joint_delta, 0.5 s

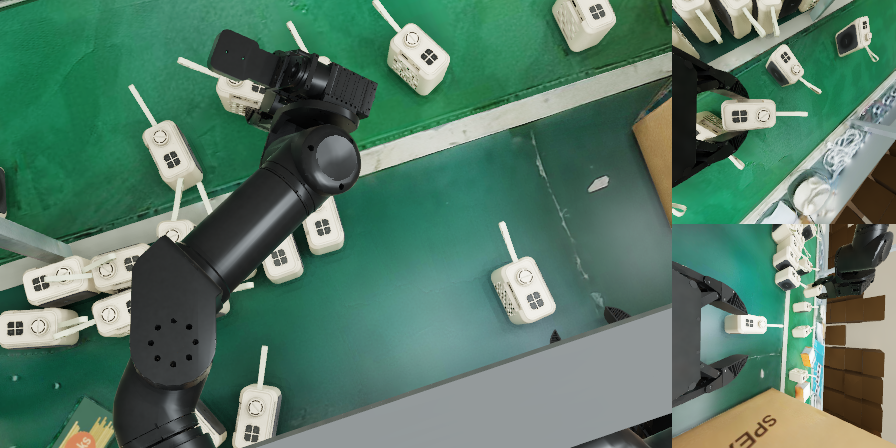R joints 110 -23 -6 -159 -8 -15 -19, 146 -251 136, 87 0 -50, 0 -100 1, 71. L joints 89 177 76 -68 157 -29 80, 607 8 115, 42 26 -87, 71 -69 13, 55. Camera 244 53 1150, 14 -6 -99, -40 -92 0

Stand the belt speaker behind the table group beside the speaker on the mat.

R500500500500500500500501 L442455523427513560518459
